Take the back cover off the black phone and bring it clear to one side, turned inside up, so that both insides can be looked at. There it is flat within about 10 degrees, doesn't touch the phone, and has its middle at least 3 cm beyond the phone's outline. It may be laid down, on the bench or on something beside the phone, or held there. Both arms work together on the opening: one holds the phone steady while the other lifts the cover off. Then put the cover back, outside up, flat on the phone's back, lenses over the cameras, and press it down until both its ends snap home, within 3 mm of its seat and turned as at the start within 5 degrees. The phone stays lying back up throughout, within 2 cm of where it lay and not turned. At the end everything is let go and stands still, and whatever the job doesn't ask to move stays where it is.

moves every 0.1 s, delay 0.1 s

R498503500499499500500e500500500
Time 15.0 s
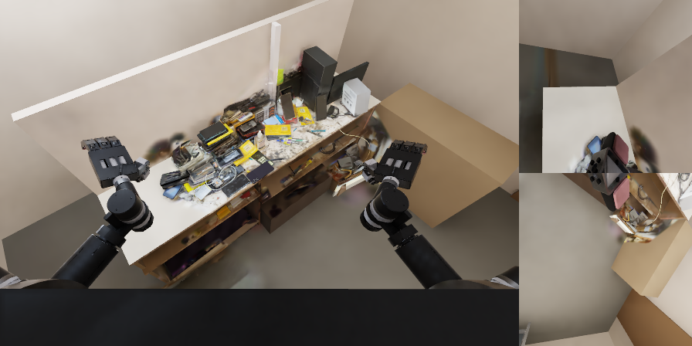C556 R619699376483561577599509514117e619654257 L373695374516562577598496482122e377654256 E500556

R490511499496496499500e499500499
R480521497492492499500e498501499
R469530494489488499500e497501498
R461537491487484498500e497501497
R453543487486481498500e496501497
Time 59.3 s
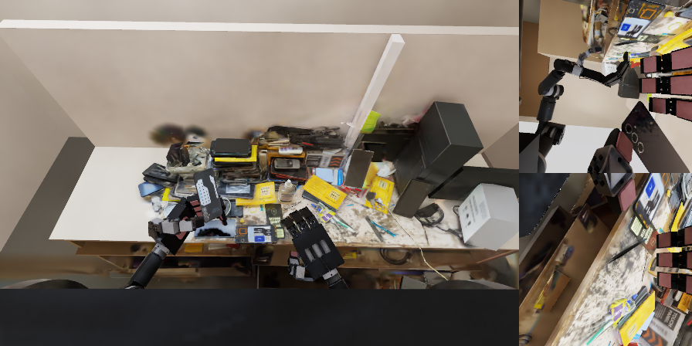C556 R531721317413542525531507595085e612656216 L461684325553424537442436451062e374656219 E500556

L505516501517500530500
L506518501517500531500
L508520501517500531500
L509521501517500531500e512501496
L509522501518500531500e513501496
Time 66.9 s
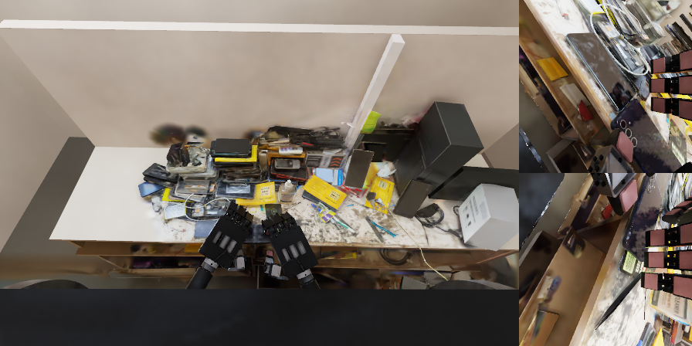C556 R510727319407528526530513594060e587654234 L479726327578558523526503403079e409656224 E500556

R504486497 L502491494501502502481
R508486495 L504493490502503503481
R510489495 L504499487
R510491495 L505504485
R506495497 L503506491e499501501
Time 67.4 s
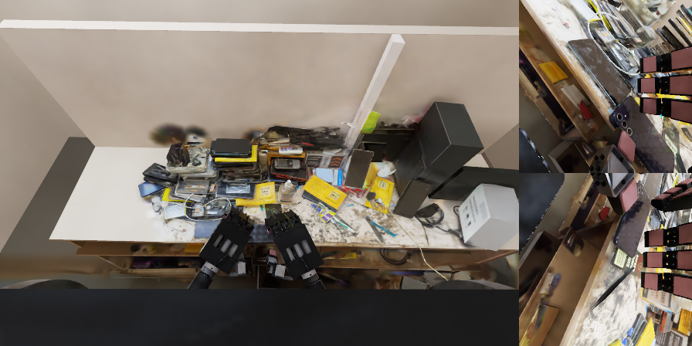C556 R512720318407527526530513594060e595656224 L481723322577560522523505403059e406656219 E500556

R502499499 L501506497e499501505
L501506501
L501506500
L500505500
L500506500
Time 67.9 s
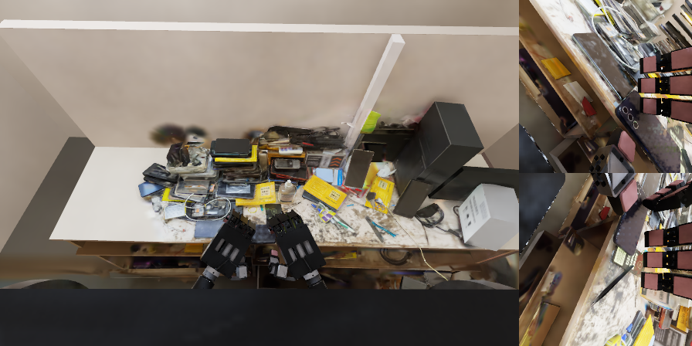C556 R513719317407527526530513594060e597656222 L481726321577560522523505403059e407656221 E500556

L501506500
L501505500
L500505500
L500505500
L500503500
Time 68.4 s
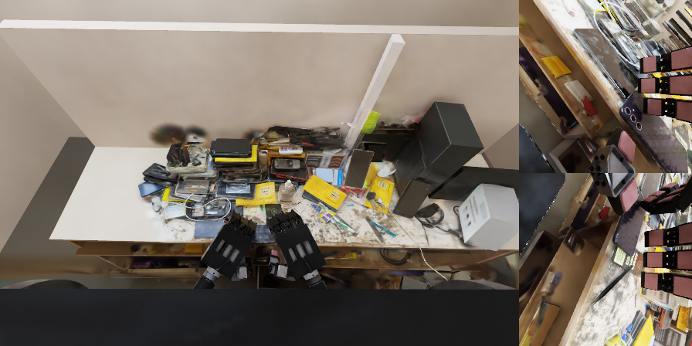C556 R513719317407527526530513594060e597656222 L481729321577560522523506403059e409655223 E500556

hold
hold
hold
L500502500
L500504500
L501503500
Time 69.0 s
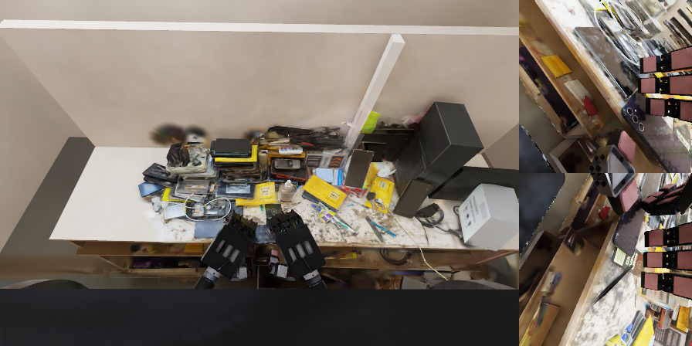C556 R513719317407527526530513594060e597656222 L481730321577560522523506403059e410655224 E500556

hold
hold
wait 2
R502497498 L500495499
R504494496 L500489499
R506491494 L493481496
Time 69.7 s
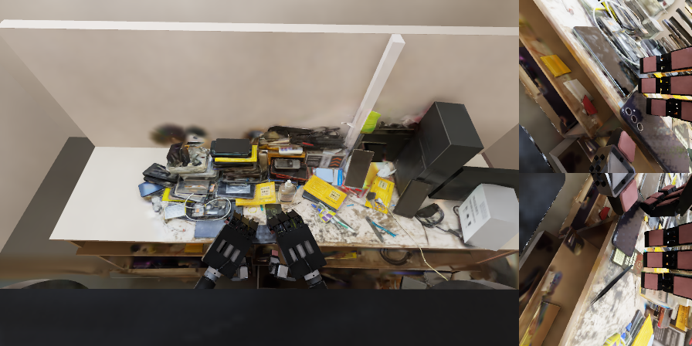C556 R514718317407527526530513594060e598656221 L482729321577560522523505403059e409655222 E500556

R507488493 L487475492
R508488492 L479472487
R508488492 L474471483
R507490493 L478478485
R505493495 L484484489
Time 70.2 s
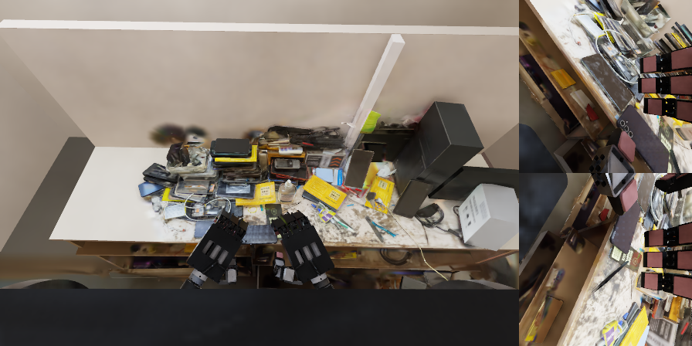C556 R518712313407527526530513594060e604656213 L473715315577560522523505403059e396655208 E500556

R502497498 L492492495e485500494
L497499499e491501502
hold
hold
hold
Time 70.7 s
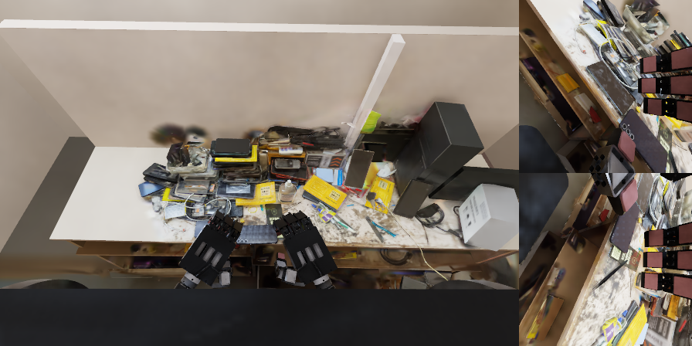C556 R518710312407527526530513594060e606655212 L470712313577560522523505403059e391654205 E500556

hold
hold
hold
hold
hold
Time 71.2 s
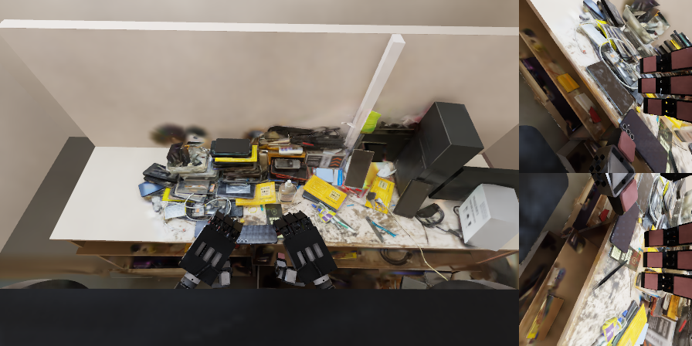C556 R518710312407527526530513594060e606655212 L470712313577560522523505403059e391654205 E500556

hold
hold
hold
hold
hold
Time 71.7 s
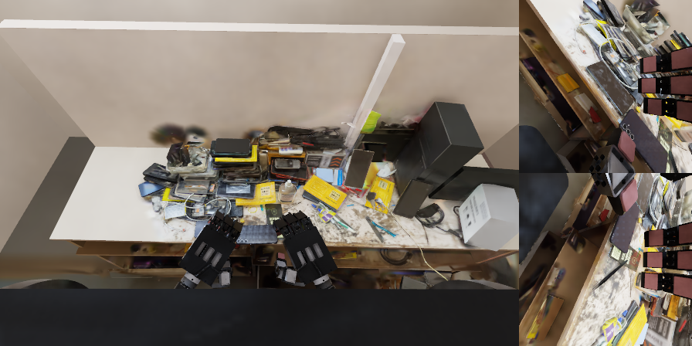C556 R518710312407527526530513594060e606655212 L470712313577560522523505403059e391654205 E500556

done
